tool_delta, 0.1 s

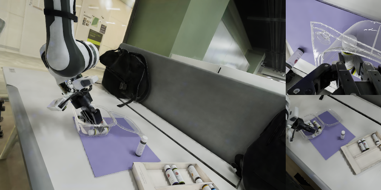R -69 319 529, 69 72 5, -53 46 71, 23. Camera 345, 9 24 97, 94 -34 0

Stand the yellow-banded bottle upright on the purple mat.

R494490470499501497478
